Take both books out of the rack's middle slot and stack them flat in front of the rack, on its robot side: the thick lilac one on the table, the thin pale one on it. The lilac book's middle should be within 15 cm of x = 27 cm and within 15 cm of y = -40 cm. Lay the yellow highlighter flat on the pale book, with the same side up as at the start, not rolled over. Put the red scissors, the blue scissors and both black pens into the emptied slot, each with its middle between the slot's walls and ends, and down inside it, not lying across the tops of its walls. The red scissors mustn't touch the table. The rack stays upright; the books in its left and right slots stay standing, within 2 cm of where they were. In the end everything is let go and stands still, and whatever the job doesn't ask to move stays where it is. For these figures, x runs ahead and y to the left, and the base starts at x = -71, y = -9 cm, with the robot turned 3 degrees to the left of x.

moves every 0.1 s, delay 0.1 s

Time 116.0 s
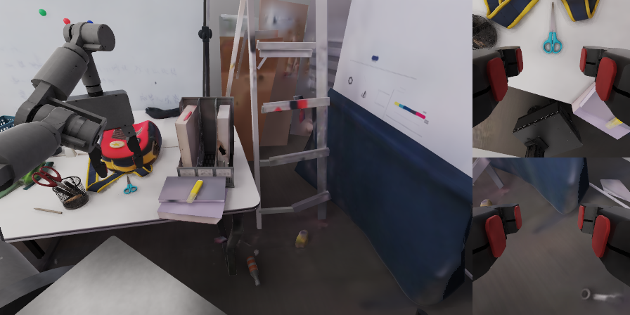C535 R669716320540565565585500448106e594635187 L388631422499600499590501544106e390553364 E531535

L499535502
L499535501500498500500
L500531500
L499527500
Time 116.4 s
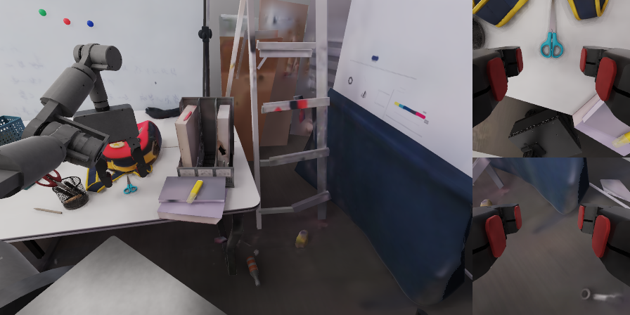C535 R669716320540565565585500448106e594635187 L388644423499600499589501546106e389563363 E531535

L499525500
L500521500
L500517499
L500509500
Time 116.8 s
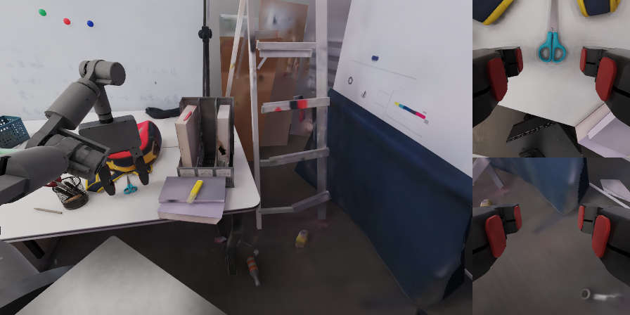C535 R669716320540565565585500448106e594635187 L388654423499600499589501546106e388570362 E531535

L500502500
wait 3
L500501500
L500501500500499500500
L500501500
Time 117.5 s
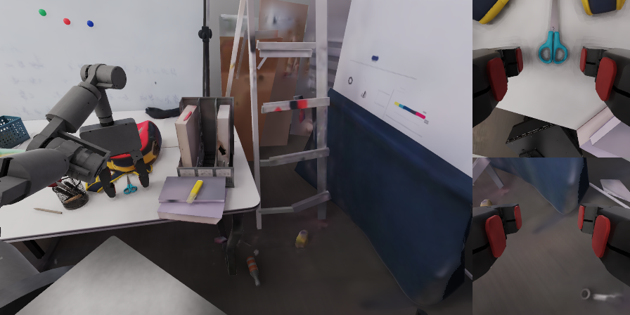C535 R669716320540565565585500448106e594635187 L388656423499600499589502546106e387571361 E531535

L501502500
L501502500
L501502501
hold
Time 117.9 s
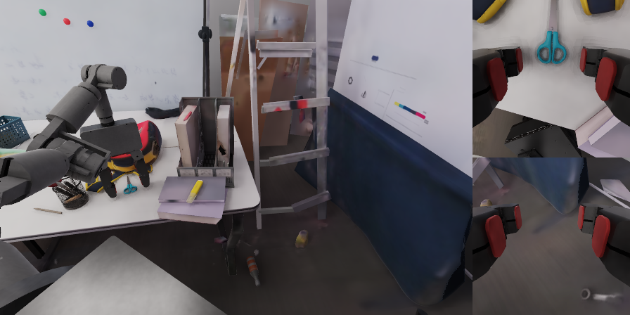C535 R669716320540565565585500448106e594635187 L389656423499600499589501546106e387572361 E531535

L500501500
L500502500
L500502500
L500501500
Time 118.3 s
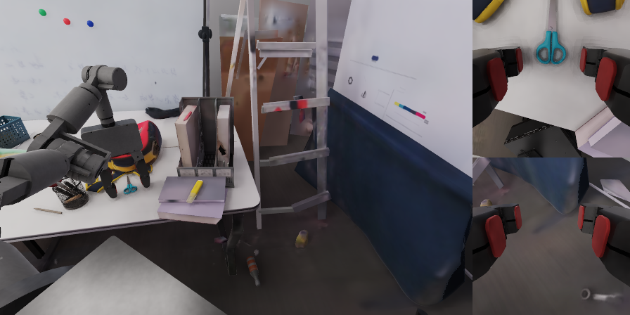C535 R669716320540565565585500448106e594635187 L389657423499600499589501546106e388572361 E531535

L500502500
L500502500
L500502500
hold
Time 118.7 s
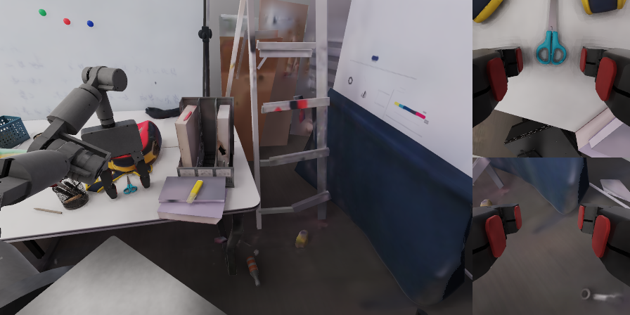C535 R669716320540565565585500448106e594635187 L388658423499600499589501547106e387572361 E531535

L500501500
L500500500
hold
hold
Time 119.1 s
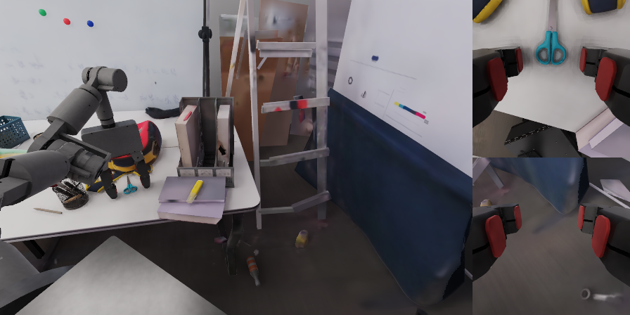C535 R669716320540565565585500448106e594635187 L388658423499600499589501546106e387573361 E531535

hold
L500501500500500500484
L500502500501500500484
L500502500501500500494
L500502500500500500485
L500502500499500500493
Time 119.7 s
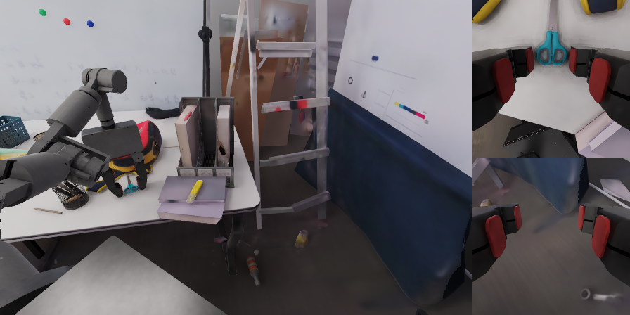C535 R669716320540565565585500448106e594635187 L389659423499600500589501546074e387574360 E531535

L499502500500500500488
L500501500500500500494
L500502500
hold
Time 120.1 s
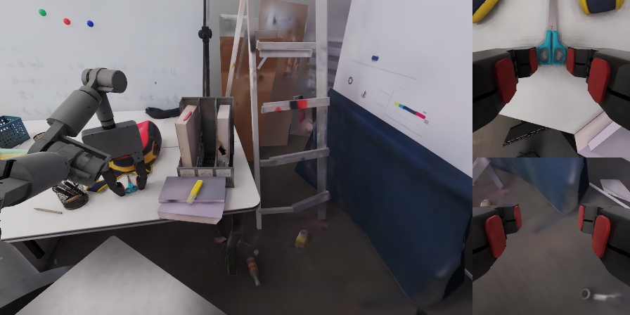C535 R669716320540565565585500448106e594635187 L389659424500600500589500546054e387574361 E531535

L500501500500500500492
L500502499500500500482
L499502499
L500501500500500500491
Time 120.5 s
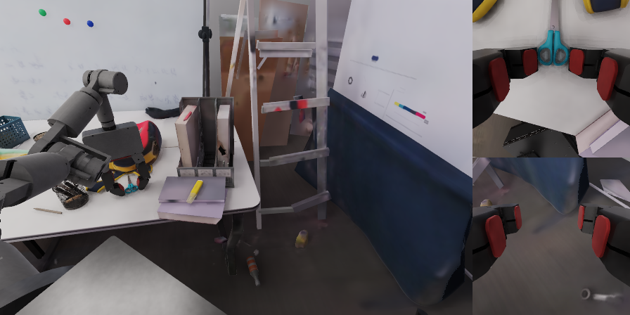C535 R669716320540565565585500448106e594635187 L389660423499600499588501547035e387574361 E531535

hold
L500500500500500500483
L500501499500501500484
L500500500500500500484
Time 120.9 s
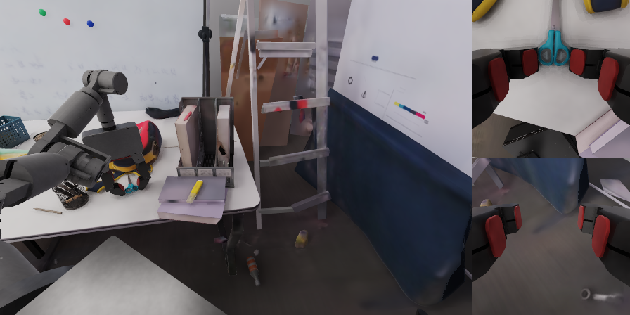C535 R669716320540565565585500448106e594635187 L389660423499600499588501547031e387574360 E531535

L500500500500500500485
hold
L500493500
L500486500
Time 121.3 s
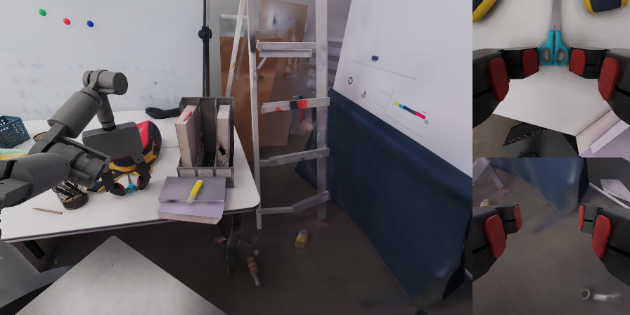C535 R669716320540565565585500448106e594635187 L389660423499600499589501546030e387574361 E531535

L500477500
L500470500
L500465500
L500463500
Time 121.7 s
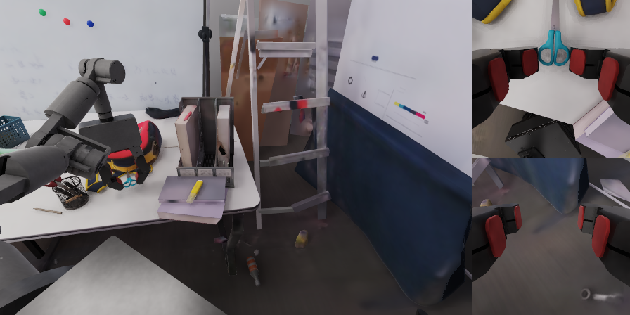C535 R669716320540565565585500448106e594635187 L389650423499600499589501546030e388568362 E531535

L500470501
L501479500
L501489500
L500497501
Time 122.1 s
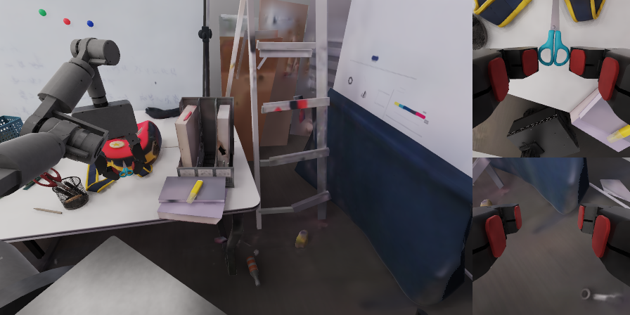C535 R669716320540565565585500448106e594635187 L389639423499600499588501547030e389560363 E531535

hold
hold
hold
L502499498501506503490
L505498498502512506490
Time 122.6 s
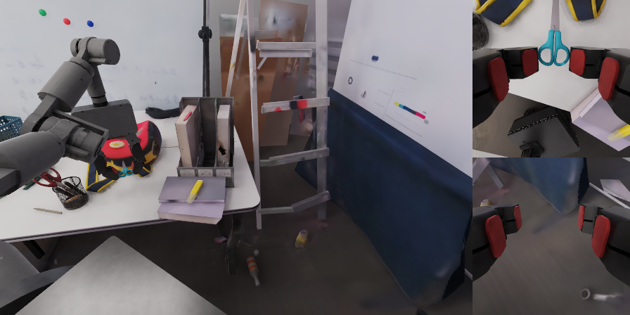C535 R669716320540565565585500448106e594635187 L389638423498600500589501545030e390560363 E531535

L509496497502522511490
L512495493502529514490
L514492494502532517490
L515491493502532519490
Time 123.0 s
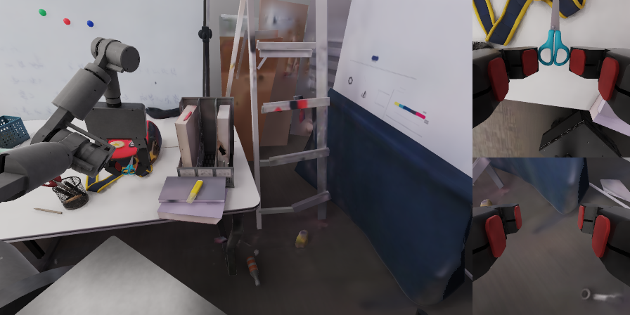C535 R669716320540565565585500448106e594635187 L393635422483598507598516512030e392567364 E531535

L517487495501531520490
L518485497501530522490e515499505
L520483497499530523490e517493506
L521482498497530522490
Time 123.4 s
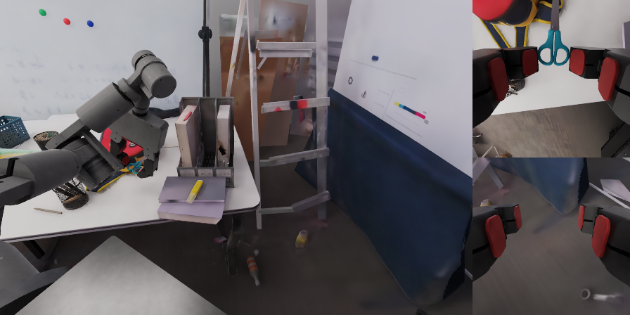C535 R669716320540565565585500448106e594635187 L400630420459589521583546469030e399570365 E531535

L522479500497530521490
L524477501497530520490
L526476502496531521490
L528476503495531522490
